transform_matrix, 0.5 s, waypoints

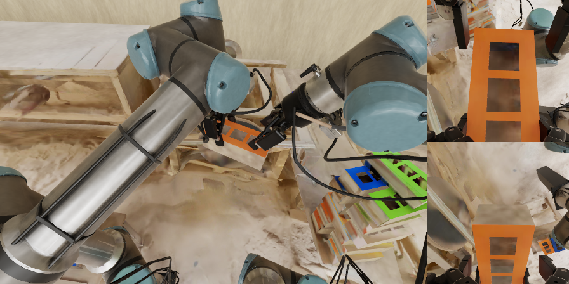R 299 -63 532, 23 49 -84, -91 42 0, 87. L 335 11 489, -13 -22 -97, -91 42 2, 82. Camera -71 37 896, 68 2 -73, 4 -100 1
right matrix: -0.356 -0.906 0.231 0.299 -0.759 0.424 0.494 -0.063 -0.546 0.000 -0.838 0.532; gripper: 0.087
left matrix: -0.400 -0.908 -0.127 0.335 -0.880 0.419 -0.222 0.011 0.254 0.023 -0.967 0.489; gripper: 0.082

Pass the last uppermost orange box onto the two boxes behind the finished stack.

right matrix: -0.355 -0.906 0.231 0.314 -0.744 0.424 0.516 -0.037 -0.565 0.011 -0.825 0.485; gripper: 0.088
left matrix: -0.401 -0.907 -0.128 0.336 -0.880 0.420 -0.223 0.011 0.256 0.023 -0.966 0.489; gripper: 0.070
